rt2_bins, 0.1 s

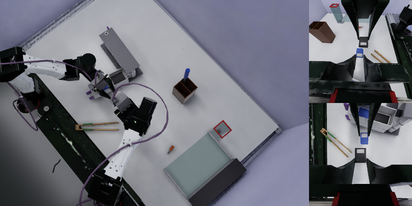R 270 -79 125, -5 72 -70, 100 7 -1, 36. L 275 7 127, 10 -98 -19, -99 -10 -1, 23. Camera 199 -348 1356, 15 18 -97, 75 -66 0

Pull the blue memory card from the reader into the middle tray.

0 128 127 128 127 128 128 187 128 130 128 127 128 127 221
